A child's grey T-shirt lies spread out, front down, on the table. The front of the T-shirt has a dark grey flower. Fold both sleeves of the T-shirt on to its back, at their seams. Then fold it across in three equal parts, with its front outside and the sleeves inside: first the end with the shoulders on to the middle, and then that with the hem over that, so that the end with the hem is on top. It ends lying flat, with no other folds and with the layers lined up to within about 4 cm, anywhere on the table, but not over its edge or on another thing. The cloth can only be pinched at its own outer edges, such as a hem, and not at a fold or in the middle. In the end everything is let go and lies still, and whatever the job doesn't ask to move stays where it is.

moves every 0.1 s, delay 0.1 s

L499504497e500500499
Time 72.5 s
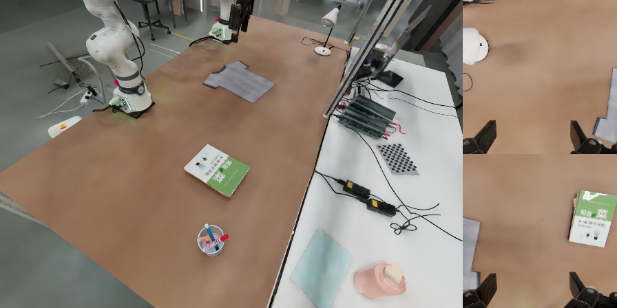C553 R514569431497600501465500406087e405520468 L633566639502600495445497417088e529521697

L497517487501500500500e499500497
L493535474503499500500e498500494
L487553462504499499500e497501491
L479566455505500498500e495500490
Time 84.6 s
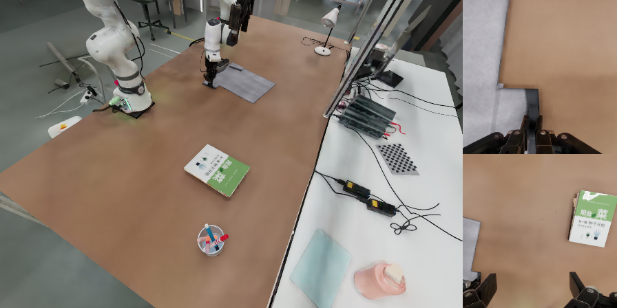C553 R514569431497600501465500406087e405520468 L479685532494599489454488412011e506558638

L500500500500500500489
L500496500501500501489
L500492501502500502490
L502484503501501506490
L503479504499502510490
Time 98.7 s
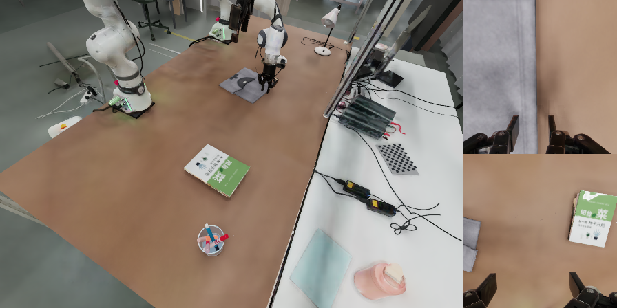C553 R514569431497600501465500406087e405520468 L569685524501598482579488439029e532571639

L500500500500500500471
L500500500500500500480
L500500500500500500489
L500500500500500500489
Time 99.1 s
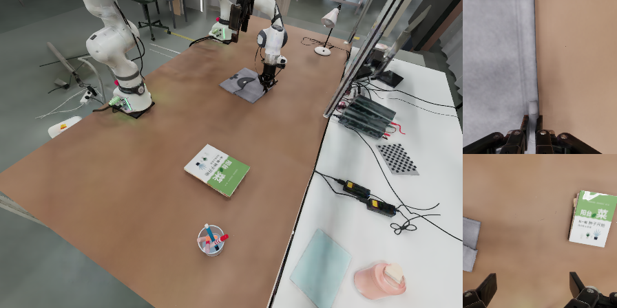C553 R514569431497600501465500406087e405520468 L569685524501598482579488439011e532570639

L500495501500500500489
L500490501
L498479502
L497474503
L493470506499500499490
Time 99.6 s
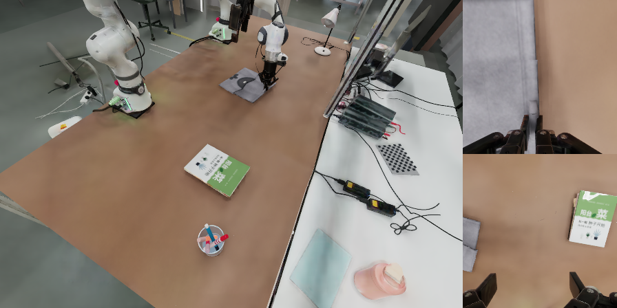C553 R514569431497600501465500406087e405520468 L569677524501598482578488439011e531566640

L491470508498500498490
L488471510497500496490
L488472511497500496490
L485474513497500496490
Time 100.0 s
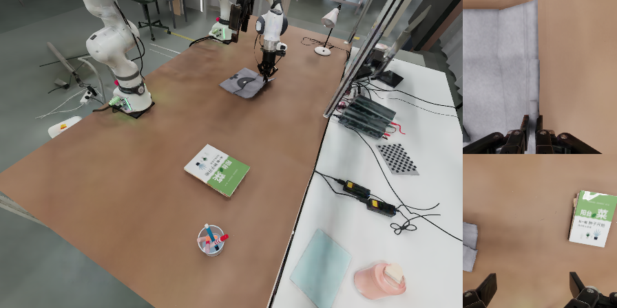C553 R514569431497600501465500406087e405520468 L564665527505598478578483439011e527554646

L484475515498500496490
L482477517498499496490
L479479517497499496490
L478483519496500496490
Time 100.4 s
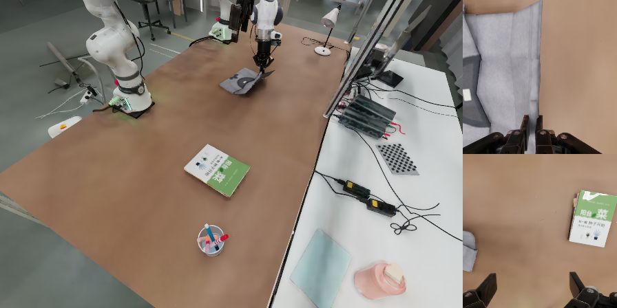C553 R514569431497600501465500406087e405520468 L557655532510596475577477440011e521543653

L477486521497500496490
L476489522497500497490
L475491522497500497490
L474496523497500496490
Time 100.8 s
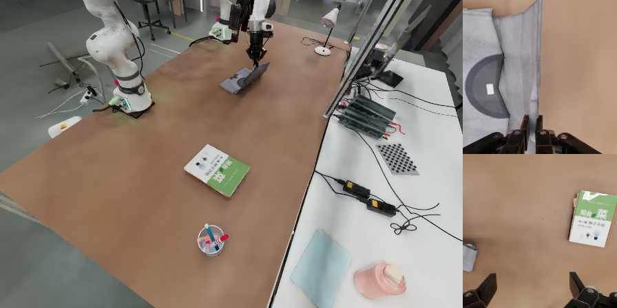C553 R514569431497600501465500406087e405520468 L547650541514595471575471441011e514534661

L473499523497499496490
L473503521497499496490
L475506522497500496490
L477511521497500496490
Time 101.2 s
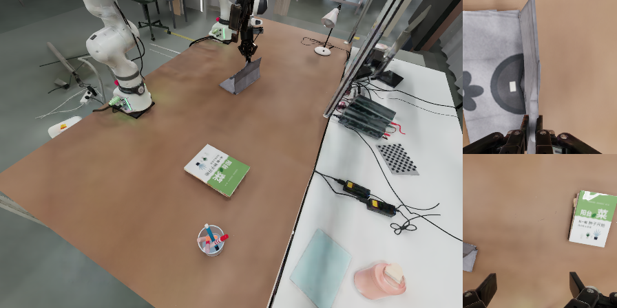C553 R514569431497600501465500406087e405520468 L536651549519593468574465442011e508529667

L476513520496500497490
L478517518496500497490
L479519517497500496490
L481522516497500496490e459506493
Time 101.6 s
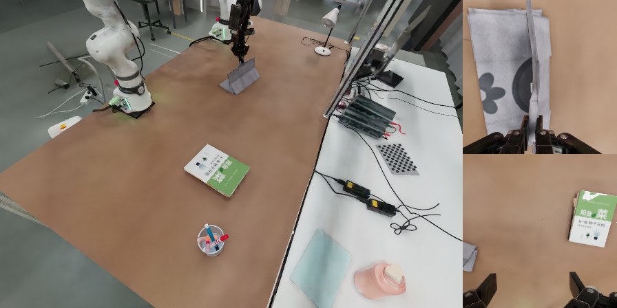C553 R514569431497600501465500406087e405520468 L526658557524591465572459444011e500528668

L481524513496500496490
L485525511496500497490
L489525510497500497490
L495518506
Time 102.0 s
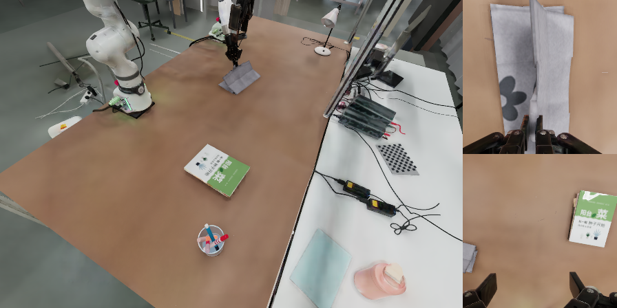C553 R514569431497600501465500406087e405520468 L519668562528588461570454445011e486532665

L496513504
L497507502500500500529
L498505501500500500529
L498498501501500501528
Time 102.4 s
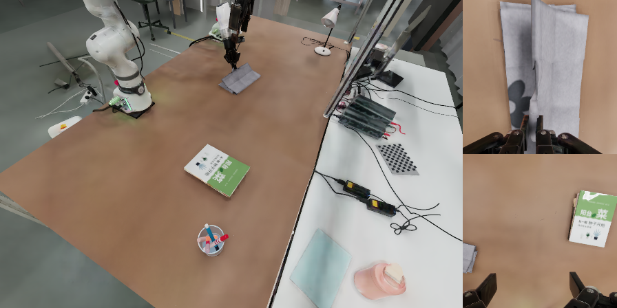C553 R514569431497600501465500406087e405520468 L518672563529588461569453445021e482534663

L498493502502500503520
L498483504505500504511e515484516
L498475505507500505500e517481522
L492469508509500506540
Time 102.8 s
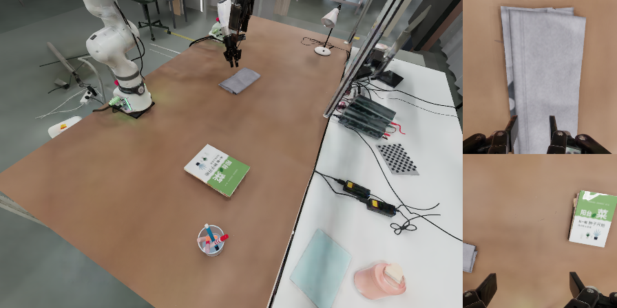C553 R514569431497600501465500406087e405520468 L518666564525591466572460443041e487530668

L492463507508500506540
L498454506508500506540
L497453507508501506540
L495453505509501505532
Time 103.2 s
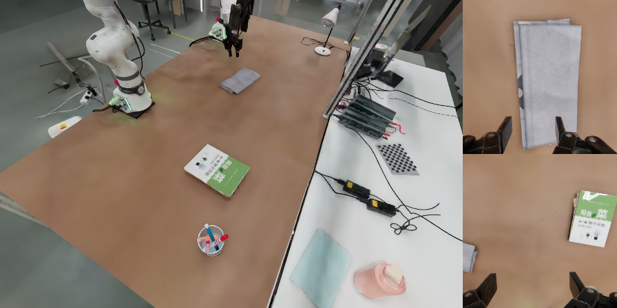C553 R514569431497600501465500406087e405520468 L515648567516596477575473439064e496522679

L497452503509500505524
L498460501507500505515
L499468501506500505507
L499487501503500503500
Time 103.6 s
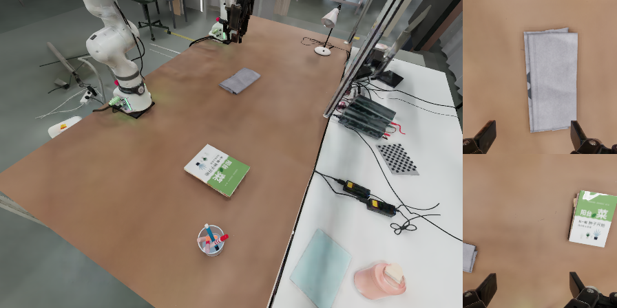C553 R514569431497600501465500406087e405520468 L515631568509599487576484437088e501519687

L499496500
L499503500
L500502500
hold
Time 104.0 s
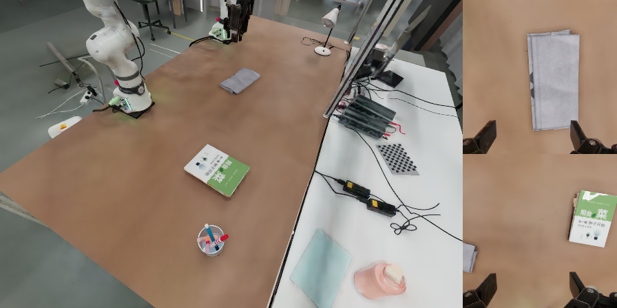C553 R514569431497600501465500406087e405520468 L515630568509599488576486437088e502519687

hold
hold
hold
hold
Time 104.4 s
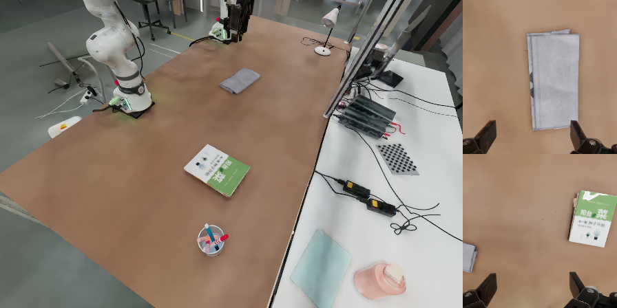C553 R514569431497600501465500406087e405520468 L515630568509599488576486437088e502519687

hold
hold
hold
hold
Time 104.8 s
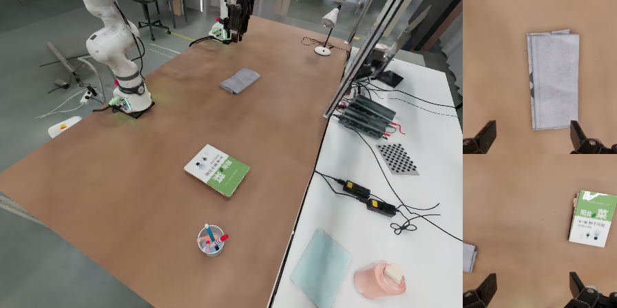C553 R514569431497600501465500406087e405520468 L515630568508599488576486437088e502519687

hold
hold
hold
hold
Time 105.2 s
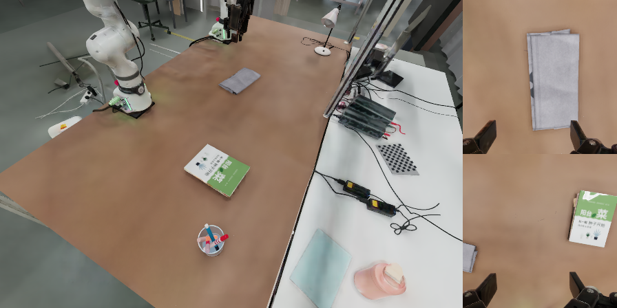C553 R514569431497600501465500406087e405520468 L515630568508599488576486437088e502519687

done
